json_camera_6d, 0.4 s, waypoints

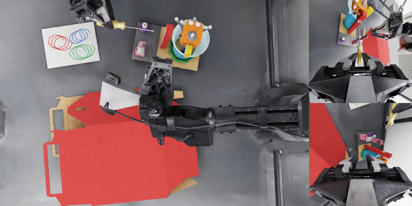R 3 -71 739, -1 -49 87, 17 -86 -48, 28. L -105 -196 712, 45 54 71, -3 80 -60, 18. Camera 867, 7 -6 -100
{"right": {"position": [0.003, -0.071, 0.739], "rotation": [-0.985, -0.142, -0.094, 0.169, -0.859, -0.483], "gripper": 0.028}, "left": {"position": [-0.105, -0.196, 0.712], "rotation": [0.892, -0.251, -0.375, -0.027, 0.800, -0.599], "gripper": 0.018}}

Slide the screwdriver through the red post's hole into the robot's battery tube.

{"right": {"position": [-0.007, -0.074, 0.730], "rotation": [-0.979, -0.152, -0.133, 0.198, -0.854, -0.482], "gripper": 0.029}, "left": {"position": [-0.098, -0.200, 0.710], "rotation": [0.875, -0.229, -0.427, -0.094, 0.784, -0.614], "gripper": 0.000}}
